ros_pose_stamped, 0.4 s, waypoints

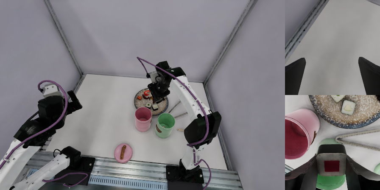R 350 -132 231, 30 26 -92, 63 -77 -1, 41. L 225 337 297, 85 41 -32, 45 -89 7, 89. Camera -113 -68 834, 62 4 -78, 9 -100 2
right_pose: {position: {x: 0.3500, y: -0.1317, z: 0.2313}, orientation: {x: -0.923, y: -0.329, z: -0.186, w: 0.072}}
right_gripper: {position: 0.0414}
left_pose: {position: {x: 0.2255, y: 0.3372, z: 0.2971}, orientation: {x: -0.785, y: -0.211, z: -0.572, w: 0.106}}
left_gripper: {position: 0.0894}

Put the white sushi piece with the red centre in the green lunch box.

right_pose: {position: {x: 0.2590, y: -0.1873, z: 0.2173}, orientation: {x: -0.958, y: -0.215, z: -0.187, w: 0.044}}
right_gripper: {position: 0.0000}
left_pose: {position: {x: 0.2255, y: 0.3373, z: 0.2974}, orientation: {x: -0.785, y: -0.211, z: -0.573, w: 0.106}}
